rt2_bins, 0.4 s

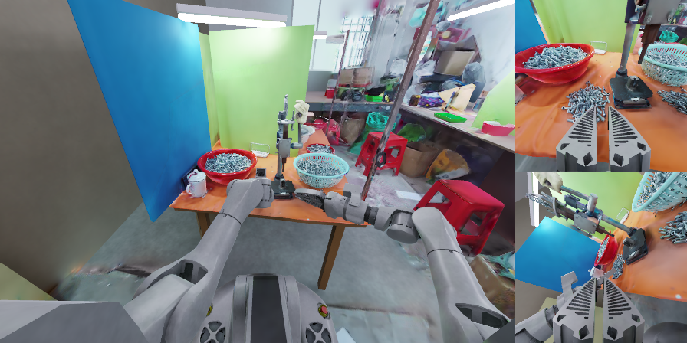R 362 -132 145, 62 78 -14, 21 -33 -92, 16. L 470 13 59, 78 -3 -62, -4 -100 0, 27. Base. Camera -240 23 594, 87 1 -50, 1 -100 0

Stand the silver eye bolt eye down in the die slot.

0 128 128 128 128 128 128 219 128 128 128 128 128 128 196 144 126 128
